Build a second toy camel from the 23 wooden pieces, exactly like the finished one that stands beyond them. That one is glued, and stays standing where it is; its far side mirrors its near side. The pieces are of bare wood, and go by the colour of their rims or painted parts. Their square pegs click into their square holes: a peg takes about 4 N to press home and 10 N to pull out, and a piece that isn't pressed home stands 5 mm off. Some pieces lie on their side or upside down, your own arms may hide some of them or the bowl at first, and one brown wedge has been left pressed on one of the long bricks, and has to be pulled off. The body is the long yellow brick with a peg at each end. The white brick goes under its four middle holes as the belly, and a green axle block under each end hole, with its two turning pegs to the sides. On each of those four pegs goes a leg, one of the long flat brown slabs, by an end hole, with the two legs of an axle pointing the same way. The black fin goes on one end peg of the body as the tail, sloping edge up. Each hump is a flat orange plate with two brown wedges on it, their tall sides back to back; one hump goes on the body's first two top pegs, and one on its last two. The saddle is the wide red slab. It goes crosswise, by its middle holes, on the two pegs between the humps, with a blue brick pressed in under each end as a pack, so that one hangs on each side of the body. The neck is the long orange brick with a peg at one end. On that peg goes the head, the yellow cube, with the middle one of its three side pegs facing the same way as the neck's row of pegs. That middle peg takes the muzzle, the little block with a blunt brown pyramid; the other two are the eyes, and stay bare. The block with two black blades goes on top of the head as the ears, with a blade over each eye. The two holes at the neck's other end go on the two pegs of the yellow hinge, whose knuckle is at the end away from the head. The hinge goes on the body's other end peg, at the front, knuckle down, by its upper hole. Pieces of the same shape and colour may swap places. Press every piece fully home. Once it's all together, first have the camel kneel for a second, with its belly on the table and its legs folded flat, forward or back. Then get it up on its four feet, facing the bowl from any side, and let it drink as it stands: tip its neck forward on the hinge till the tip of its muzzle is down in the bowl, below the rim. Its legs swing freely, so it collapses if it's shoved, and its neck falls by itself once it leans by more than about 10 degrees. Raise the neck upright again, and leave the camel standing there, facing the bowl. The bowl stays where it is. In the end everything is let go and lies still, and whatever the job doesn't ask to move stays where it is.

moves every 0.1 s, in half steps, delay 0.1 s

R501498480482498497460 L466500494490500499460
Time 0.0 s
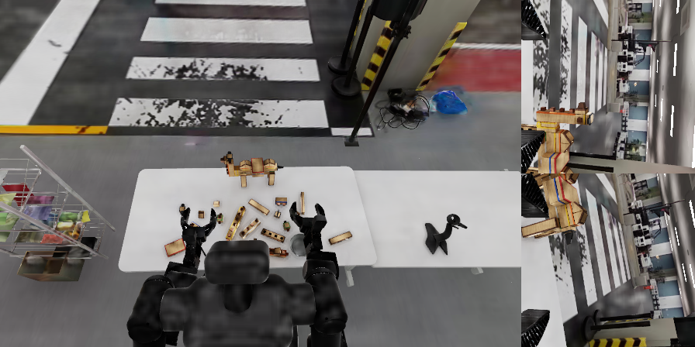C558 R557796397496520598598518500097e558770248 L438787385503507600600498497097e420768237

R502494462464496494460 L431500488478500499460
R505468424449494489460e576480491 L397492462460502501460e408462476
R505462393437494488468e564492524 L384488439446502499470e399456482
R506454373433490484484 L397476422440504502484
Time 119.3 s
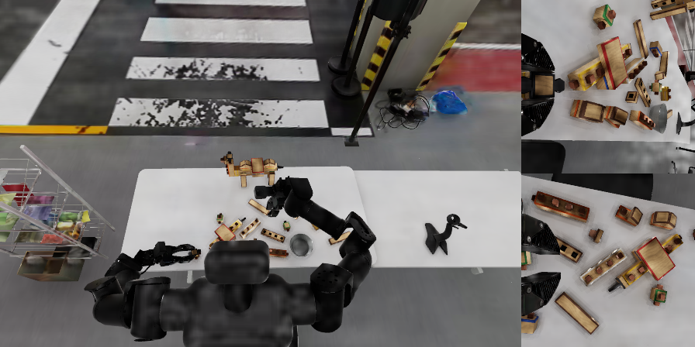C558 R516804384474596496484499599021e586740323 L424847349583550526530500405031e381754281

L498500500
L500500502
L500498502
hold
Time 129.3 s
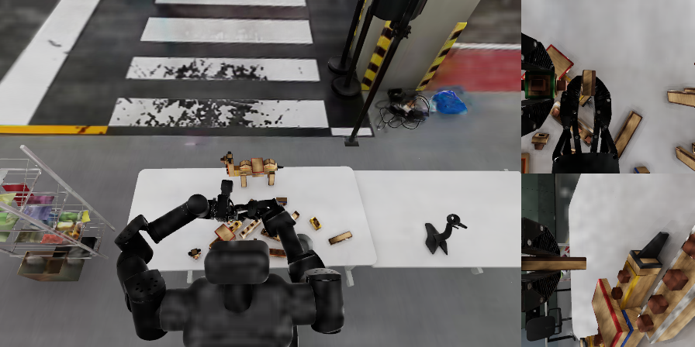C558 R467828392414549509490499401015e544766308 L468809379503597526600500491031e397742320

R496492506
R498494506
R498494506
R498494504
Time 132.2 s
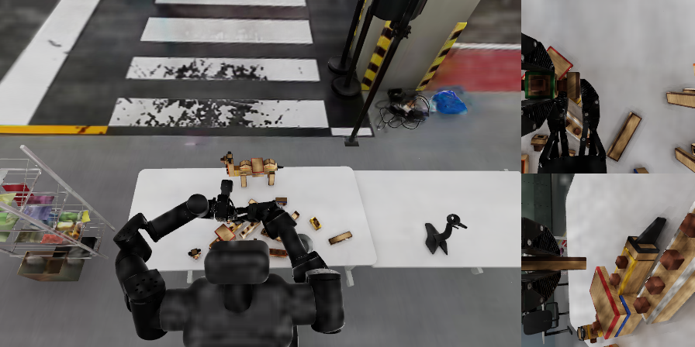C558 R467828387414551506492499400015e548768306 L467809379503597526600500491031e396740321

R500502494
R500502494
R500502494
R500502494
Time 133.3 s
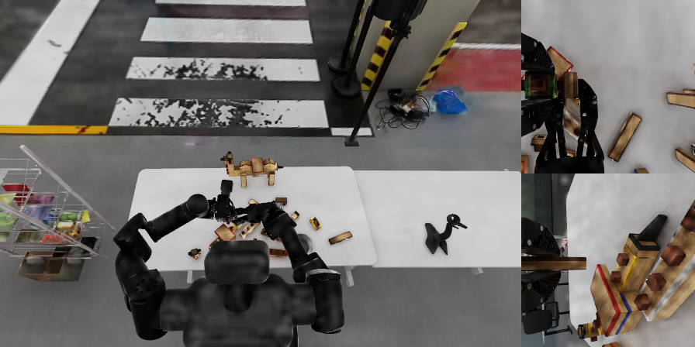C558 R467827386414551506492499400015e548768305 L467809379502597526600500491031e396740321

R500502496
R499500492
R499500488
R501502488
R499502488
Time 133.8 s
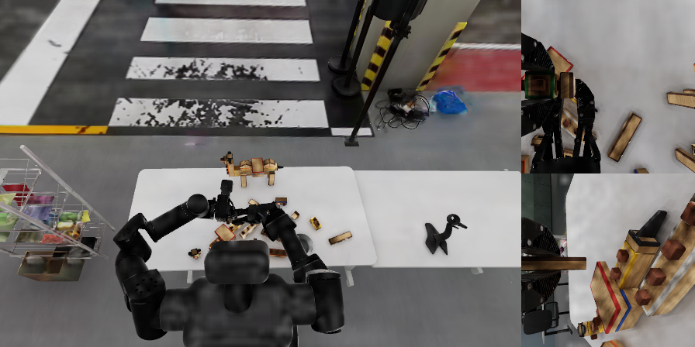C558 R467827385414551506492499400015e549769303 L467809379502597526600500491031e396740321

R499502488
R499502488
R499502486
R497502484
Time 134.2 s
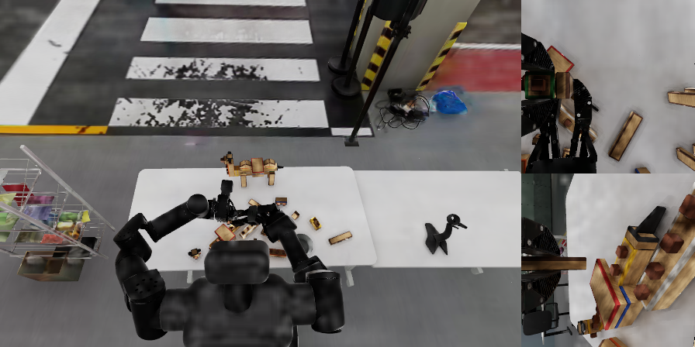C558 R467828384414551507492499400016e549770302 L468809379503597526600500491031e396740321

R495502482498498500490 L498500504
R493502484 L496500506
R493502486e508500499 L497498508
R494500492e506498506 L497498508
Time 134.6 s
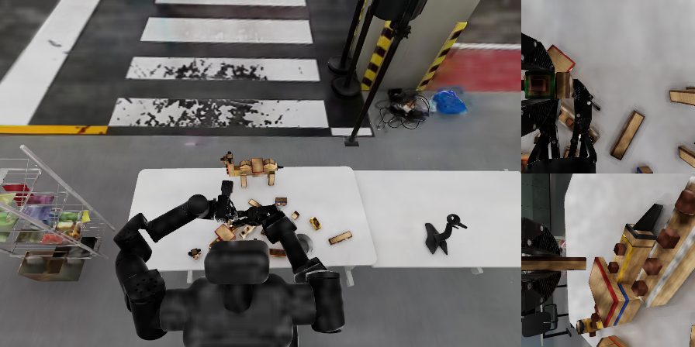C558 R468828383414551507491499400015e550770301 L468809378503597525600499490031e396741321

R494498498 L495498508
R494498504 L495498508
R494498506 L497498508
R497498508502498500490 L496498504
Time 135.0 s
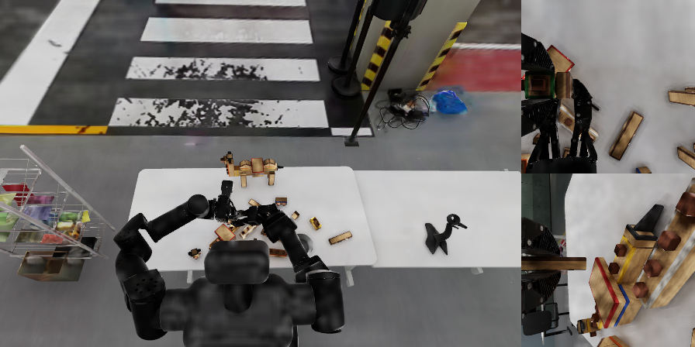C558 R468828384414551506492498400015e550769302 L468809379503597526600500490031e396741321

R498498504
hold
hold
hold
R498500500500500500517
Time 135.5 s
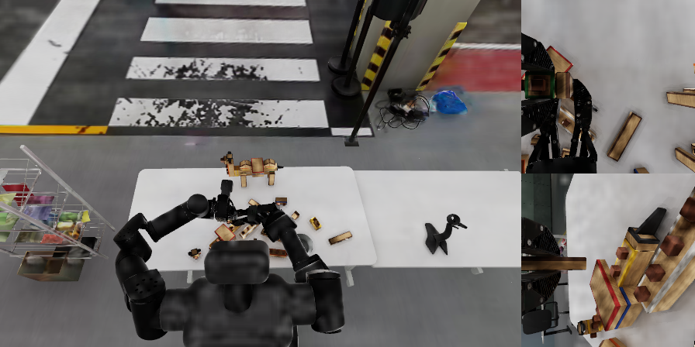C558 R467828384414551506492499400015e550769303 L468809379503597526600500491031e396740321

R500500500500500500517
R500500502500500500514
R500498504500500500506 L502504496
R500496504 L502504494
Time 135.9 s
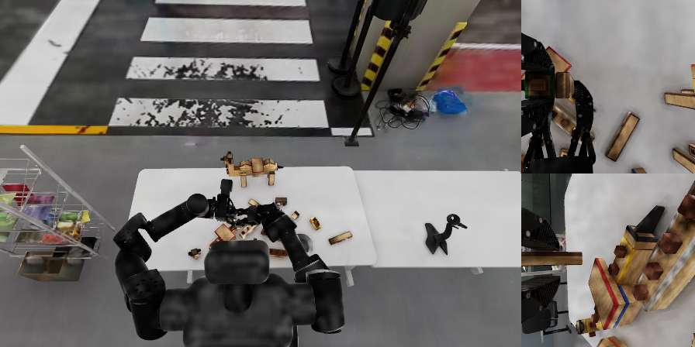C558 R467828384414551505493498400030e550769303 L467808380503596527600500491031e396740321

R498494504 L502504496
R498496502 L502504496
R498496502 L502502496
hold
hold
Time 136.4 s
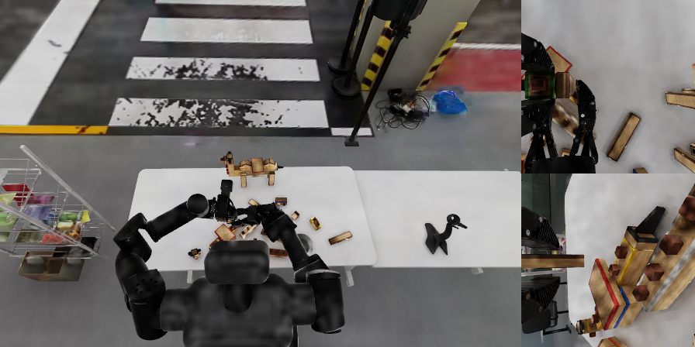C558 R467828384414551506493499400031e550769303 L467809379503596526600500491031e396740321

R508486499
R516474499
R528464500506496500500
R536460498512490497500
R542470503527474490500
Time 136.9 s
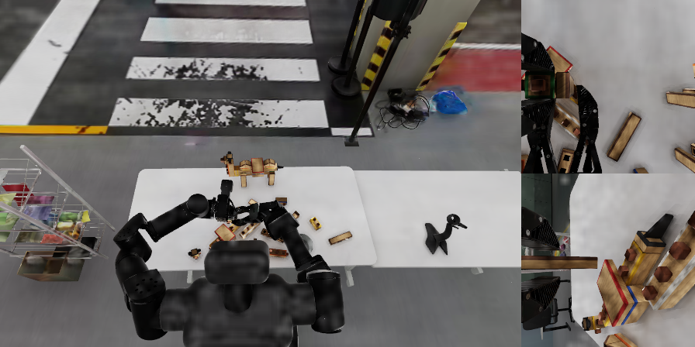C558 R470822384414551505495501400031e553769303 L467809379503596526600500491031e396740321

R543480509541460485500
R545494517543454483500
R547502519543454481500
R550510523545454481500
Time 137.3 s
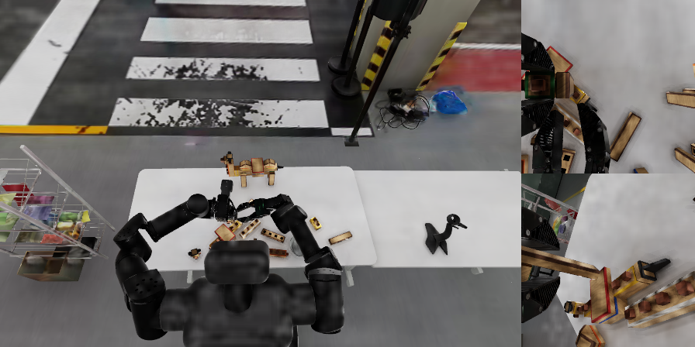C558 R478818385419559496525528407031e560764310 L467809379503596526600500491031e396740321

R548512523545454483500
R550516527543456483500
R550516527543456481500
R550516529543454481500
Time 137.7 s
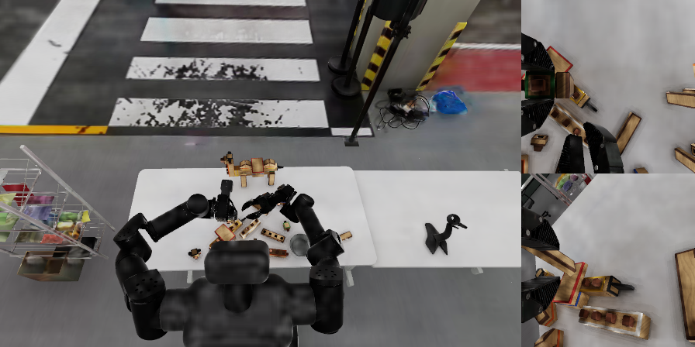C558 R487820389429570492557550435031e561753324 L467809379503596526600500491031e396740321

R548516529543454483500
R548514529543454483500
R548516529545454481500
R546518527545454481500
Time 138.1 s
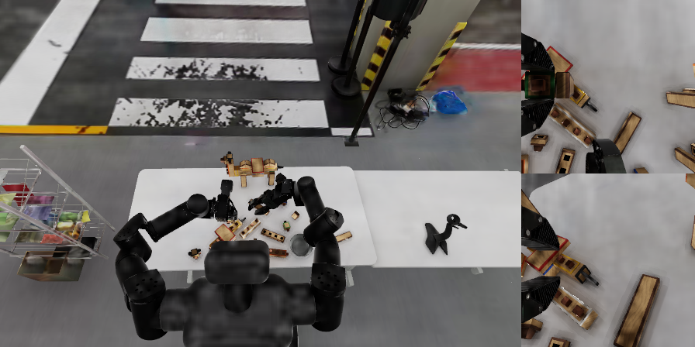C558 R496825395440580495579557477031e557738337 L468809379503596526600500491031e396740321

R542522523545452483500
R537524522543452483500
R535526520543452483500
R533528518545452483500
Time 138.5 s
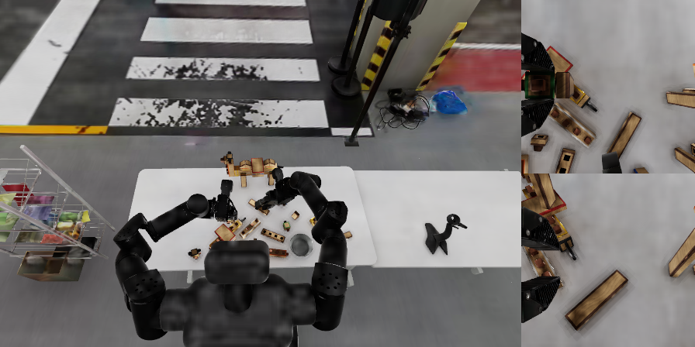C558 R505829401451587505585547522031e563735337 L468809379503596526600500491031e396740321

R531532516543452483500
R525538510543452483500
R525542508543452483500
R516548503541452483500
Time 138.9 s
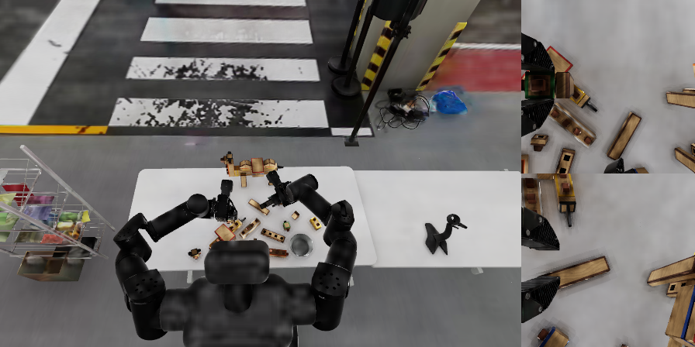C558 R512835408458589520575521563031e572735334 L468809379503596526600500491031e396740321

R510556501539454483500
R498552494521472491500
R497548490502492498500
R500528496
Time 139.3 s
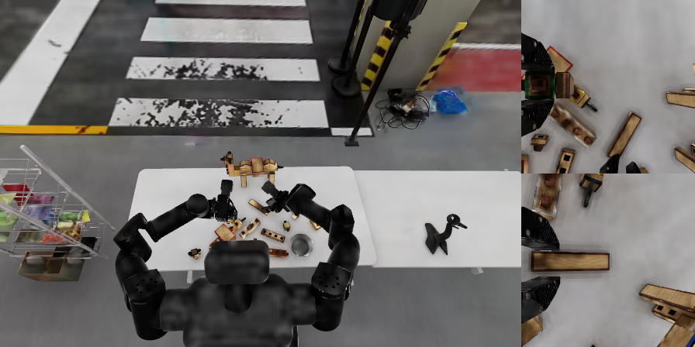C558 R513843409459587529558499582031e574738331 L468809379503596526600500491031e396740321

R504514498
R506506498
R504504496
R504504496
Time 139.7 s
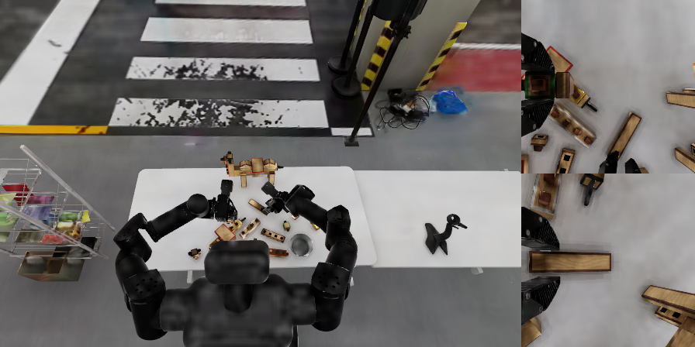C558 R512846410459587529558500582031e572739332 L468809379503596526600500491031e396740321

R504504496
R502504496
R502504498
hold
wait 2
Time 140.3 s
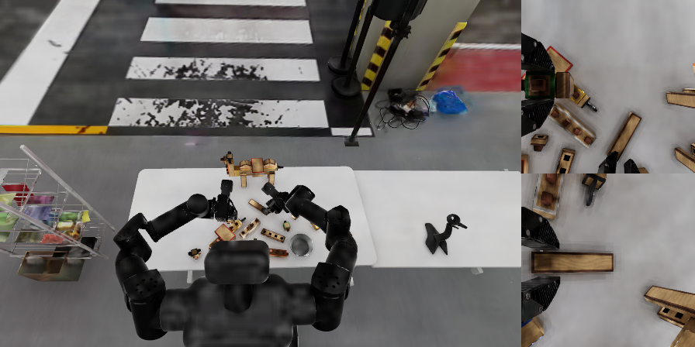C558 R513846409459587528558500582031e572740332 L468809379503596526600500491031e396740321

hold
R494516502500502500524
R492530505500502500524
R492528501500500500518
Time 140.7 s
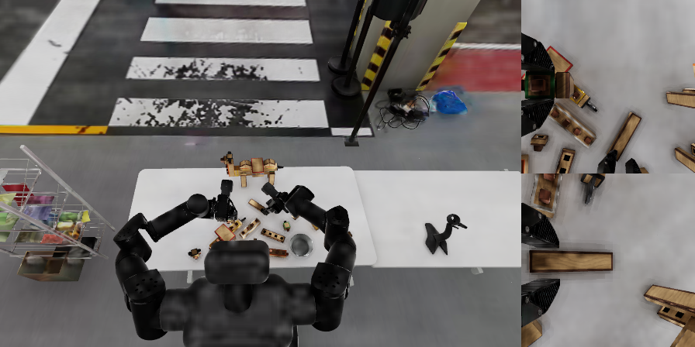C558 R512848410459587529558500581042e570740332 L468809379503596526600500491031e396740321

R498524502500500498507
R498522504
R494520502
R498514500
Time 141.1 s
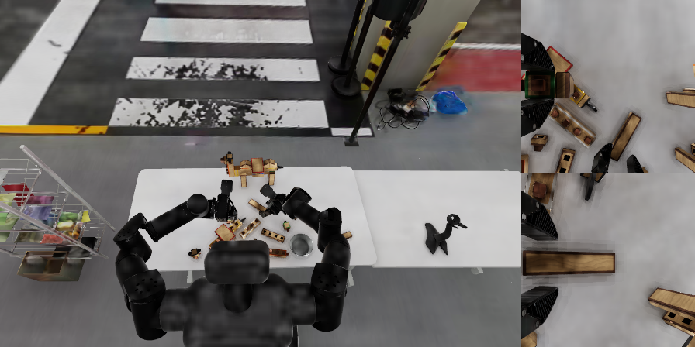C558 R511853410460587529558500581054e565743332 L468809379503596526600500491031e396740321

R498512500
R498514502
R498514502
R498512502
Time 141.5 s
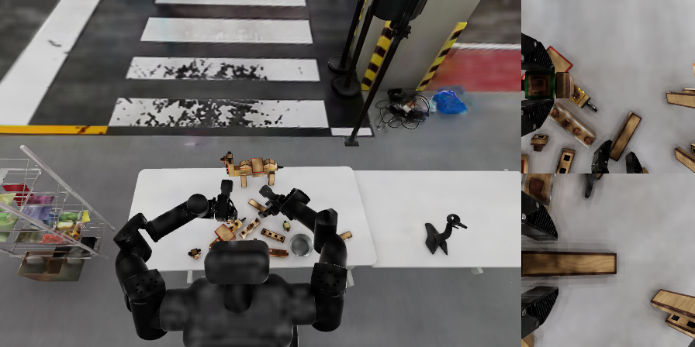C558 R510855411460587529558500581055e562744332 L468809379503596526600500491031e396740321

R500510502
R498506500
hold
hold
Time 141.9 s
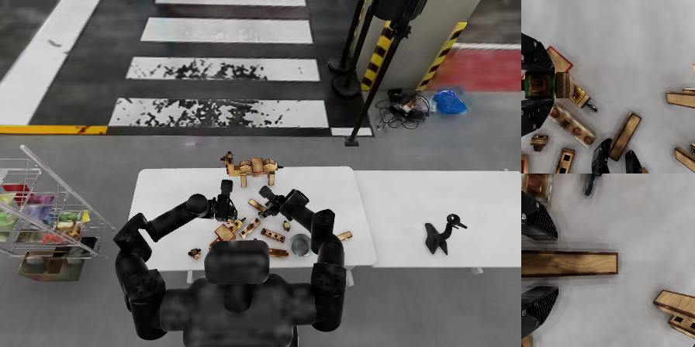C558 R510857411460587529558500581055e559745332 L468809379503596526600500491031e396740321

hold
hold
R500500500500500500462
R500500500500500500462
R500500500500500500470
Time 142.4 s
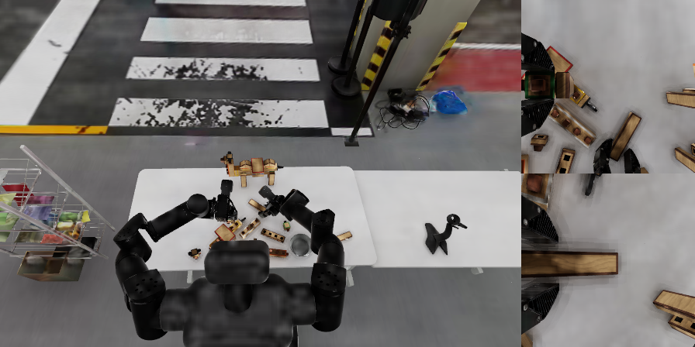C558 R510857411460587529558500581039e559745332 L468809379503596526600500491031e397740321

R500500500500500500487
R500500500500500500487
R500500500500500500487
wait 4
R500486500 L515498509
R500474500 L529494516
R506448500502502502490 L546488527
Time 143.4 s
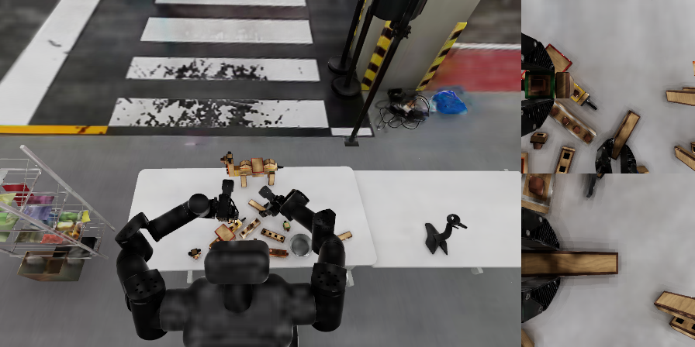C558 R510856410460587528558500581031e562744331 L470809380503597526600500491031e398740322

R512430497502506502490 L552484533e547470545
R531436488502508502490 L550486531e543464543
R541450477502508502490 L536486532500500502490
R554462466500508500490 L534490528
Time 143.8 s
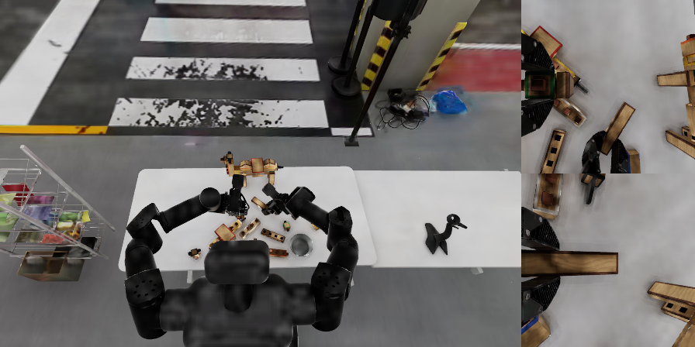C558 R515846408461587531562500578031e575739330 L480806385503597525600499490031e406736329

R529476478 L519492519
R529484478502506502490e540498473 L513494513e511474517
R536486472502508502490e546500465 L515496513e511468519
R550490469498508500490 L515492517
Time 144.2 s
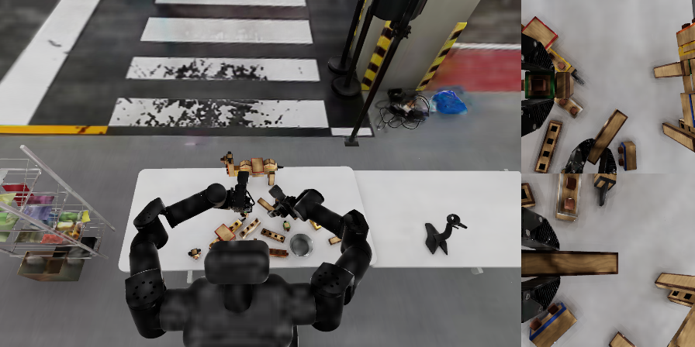C558 R523841402463587533566499575031e586737325 L485805387503597524600499490031e412734333

R535488476500506500490 L511496513
R517490489 L507498510
R515494487500502502490 L502498506e501478510
R515494489500504502490 L500498504e497472510
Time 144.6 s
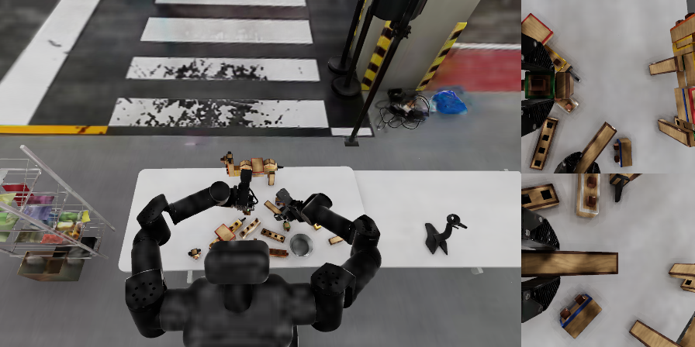C558 R530840398464587534569499573031e593736320 L488804389503597525600499490031e414731335

R519494491 L494496506
R511494491500504500490 L494498504
R510494493 L498498504
R510496493500502500490 L498500502
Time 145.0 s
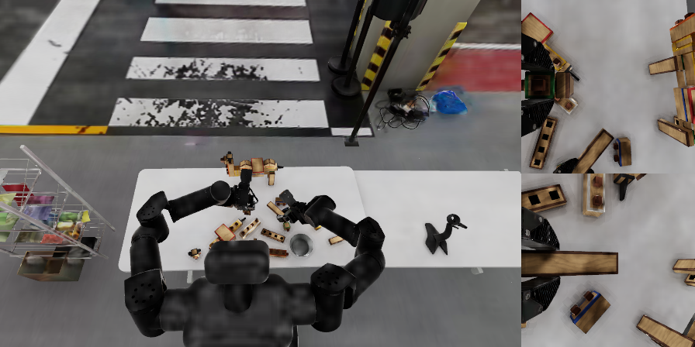C558 R533839396465587535570500571031e595735318 L488804389503597525600500490031e414728336

R514496493500504500490 Le499478508
R512496495 Le499474510
R506496498 L496498504
R500496500
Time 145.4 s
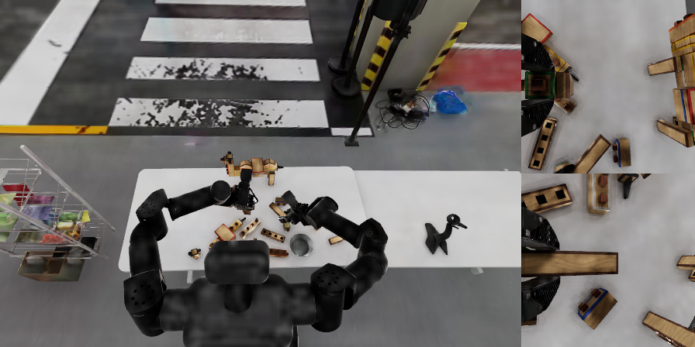C558 R536839394466587535572500570031e597734317 L487804390503597525600500490031e413725337

R496496502
R498496502
R498496502
hold
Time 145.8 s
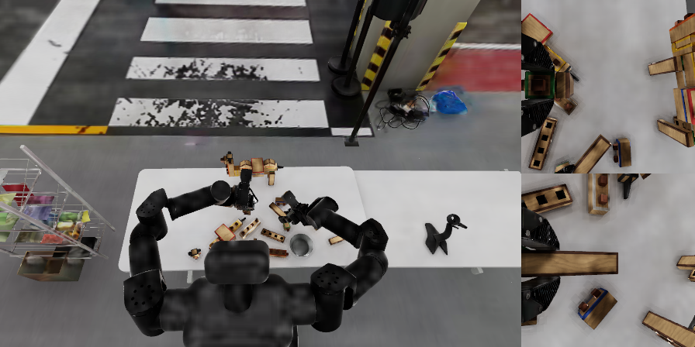C558 R536839394466587535572500570031e597734316 L487804390503597525600500490031e413725337

hold
hold
hold
R516470499
R532440496
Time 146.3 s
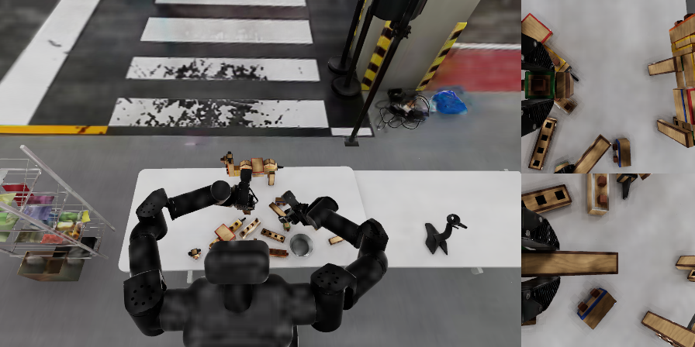C558 R536838394466587535572500570031e599733316 L487804390503597525600500491031e413725337

R526410498510486499490
R504400494516470499490
R465426480522452497490
R438452474528440494490
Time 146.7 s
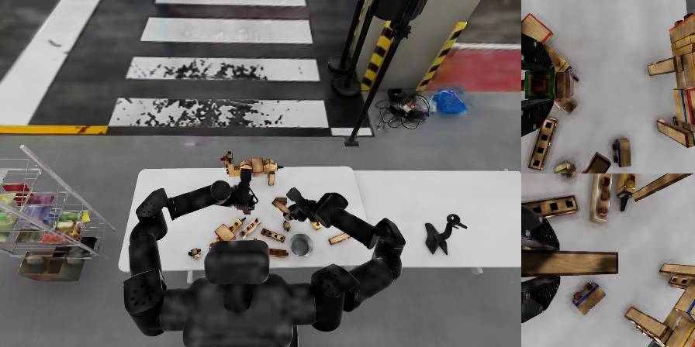C558 R539822393462585537561493579031e606725312 L487804390503597525600500491031e413725337

R417476451524434494490
R418484443524436492490
R418492435523436488490e498508498
R421496429523434486490e494512500
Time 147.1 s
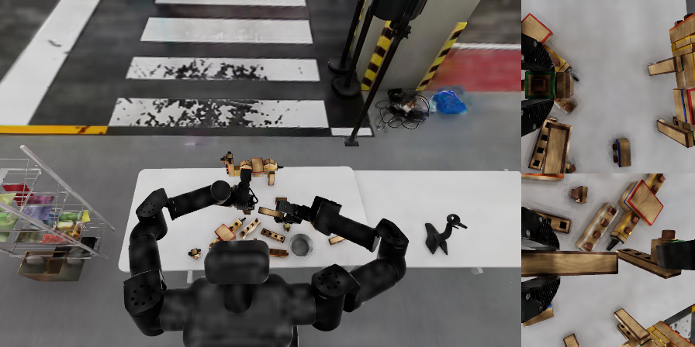C558 R524816385450581533518473595031e608723310 L487804390503597525600500491031e413725337

R423502423521436487490
R431510418523438482490
R439514420525440478490
R443514421527440476490
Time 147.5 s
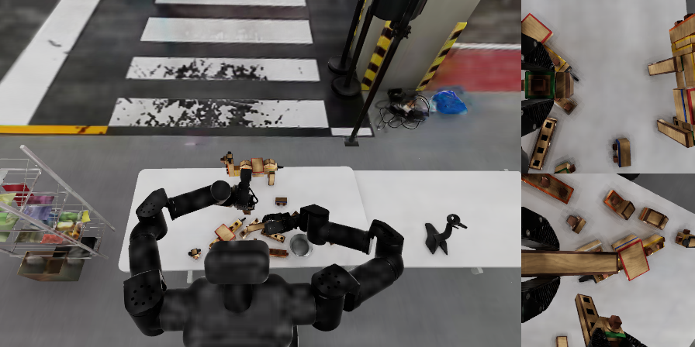C558 R510817371448582524471457585031e606725312 L487804390503597525600500491031e413725337

R453518431528444470490
R460520436530446468490
R467518452534452466490
R477518461538456464490e462522532
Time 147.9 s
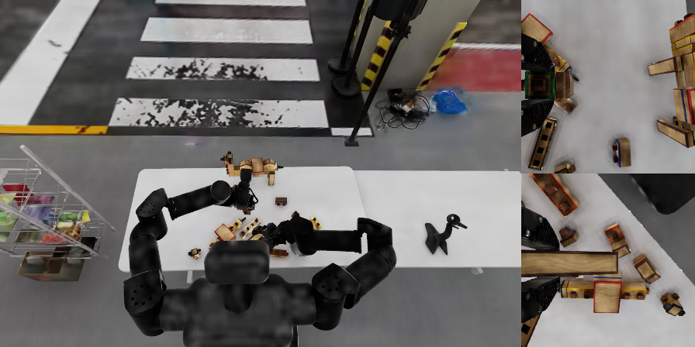C558 R501820359458587525432451555031e601727318 L487804390503597525600500491031e413725337

R480510475541462459490e452526535
R487508485541468459490
R488494499545476459490
R495484516549482457490
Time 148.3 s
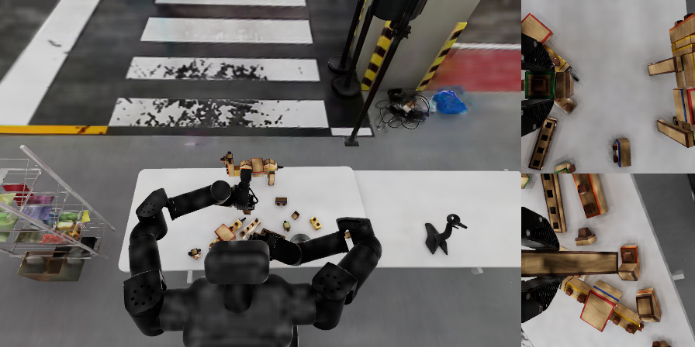C558 R498820357476586545409464520031e590731325 L487804390503597525600500491031e413725337

R494470526551490459490
R498460536555498458490
R492446539558506460490
R489438541558512464490
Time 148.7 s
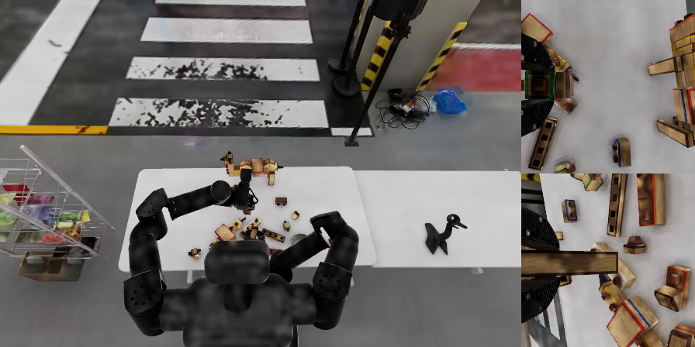C558 R497812363498566575401489506031e572737333 L487804390503597525600500491031e413725337

R448482537535508480490e455584455
R424534533508508494490e437574458
R442526536
R486508539
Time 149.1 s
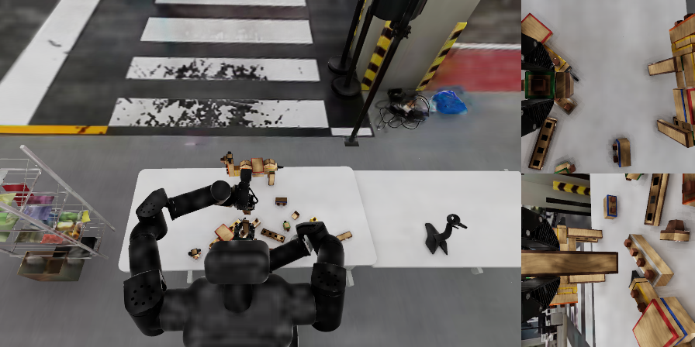C558 R487809371508549587400500509031e560749328 L487804390503597525600500491031e413725337

R508500528
R505496514e508504494
Re505508492
hold
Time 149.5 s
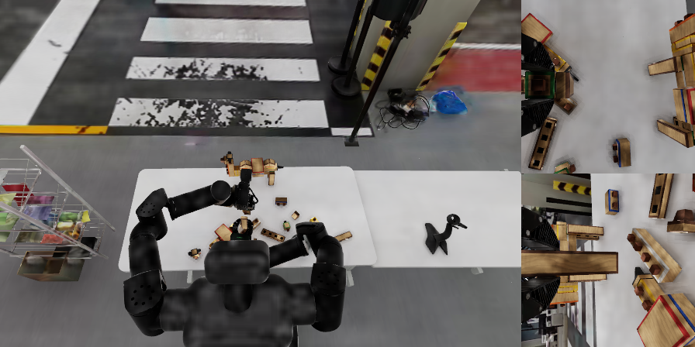C558 R486810375508549587400500509031e559750328 L487804390503597525600500491031e413725337

hold
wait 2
R500500506
R501500512500500502490
R503500516
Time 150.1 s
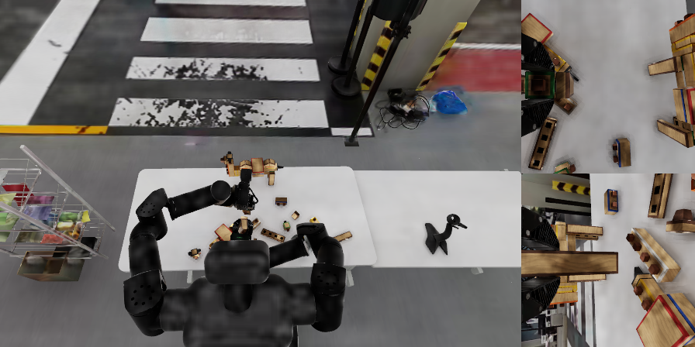C558 R486810375508549587400500509031e560750327 L487804390503597525600500491031e413725337

R505498516e511508489
R503498516e513510487
R505502510498502502490
R503502508
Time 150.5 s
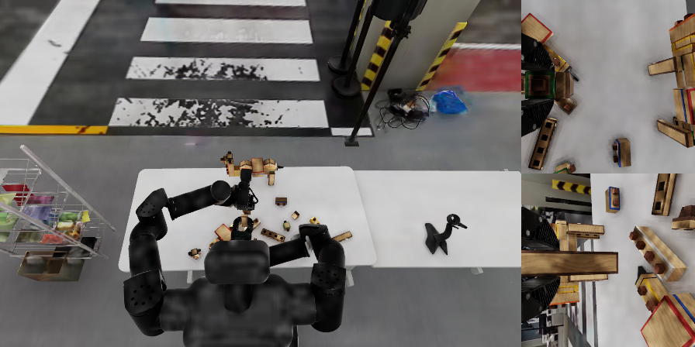C558 R486810378507549587400499509031e561751326 L487804390503597525600500491031e413725337

R504502506
R502500502
hold
hold
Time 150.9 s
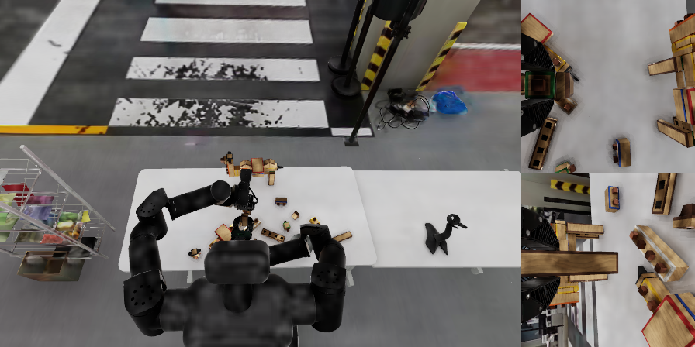C558 R487810378507549587400498509031e562751326 L487804390503597525600500491031e413725337

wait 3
R502500502
R502498504
R502498504
R500498504
R498498506
R496496506e507510488
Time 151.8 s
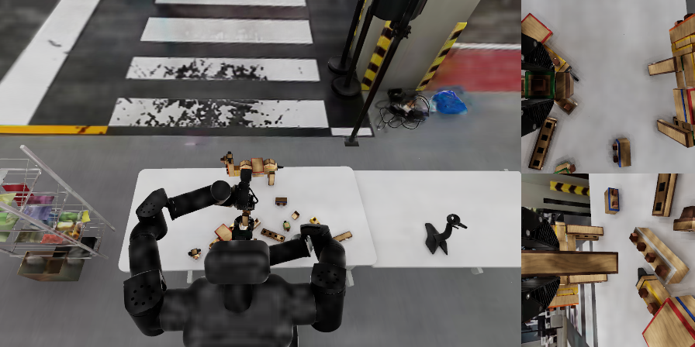C558 R487810379508549587400499510031e562751326 L487804390503597525600500491031e413725337

R499496508e507512488
R500500504
R500500506
R500500506
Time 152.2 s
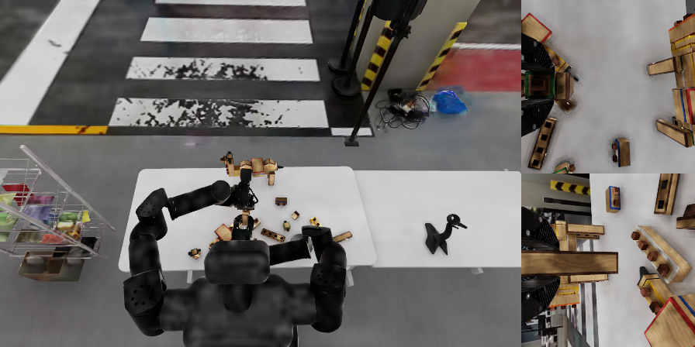C558 R487809380508549587400499510031e563752324 L487804390503597525600500491031e413725337

R500500504
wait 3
R500500506
R501500508
R503500512
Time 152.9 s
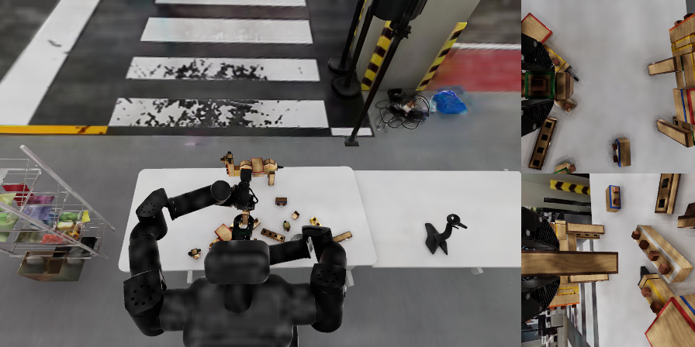C558 R487810381508549587400498510031e563752324 L487804390503597525600500491031e413725337

R503498512
R503498514
R505498516e505506492
R505498516e505508490
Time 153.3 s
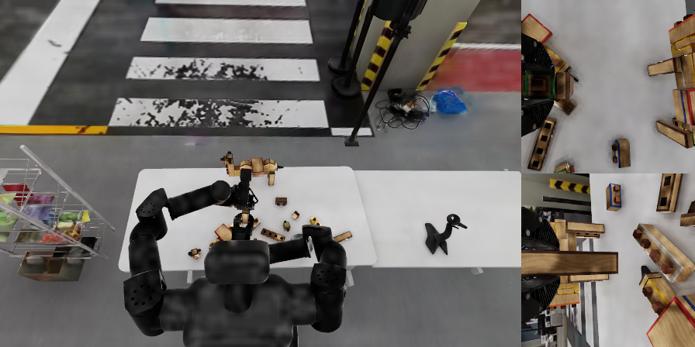C558 R487810382507549587400499509031e563752324 L487804390502597526600500491031e413725337

R505498514 L502500496
R507496518502502500490 L502500496
R507496520 L504500494
R509498517 L506500494
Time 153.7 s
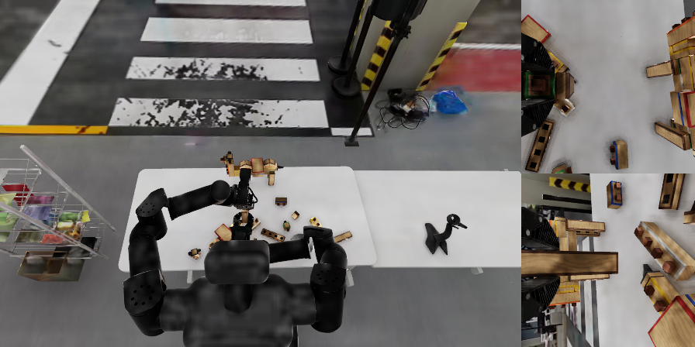C558 R486810383506550587400498508031e564753323 L486804391502597526600500492031e413725337

R509498515 L505500492
R511498509 L507500490
R510498501 L507500490
R508500497 L507500490
